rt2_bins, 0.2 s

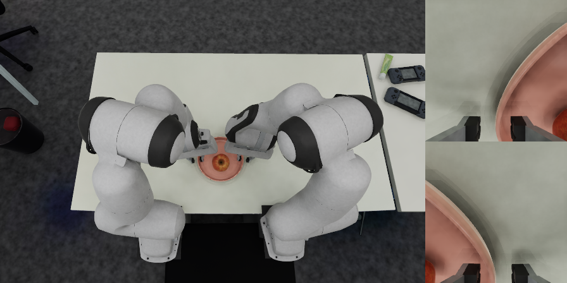R 253 -99 21, -47 24 -85, -12 -97 -21, 27. L 250 103 25, -46 -22 -86, 11 -97 19, 27. Camera -39 51 1126, 32 -1 -95, -1 -100 1

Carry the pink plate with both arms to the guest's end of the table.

0 128 128 128 128 128 128 163 128 128 128 128 128 128 164
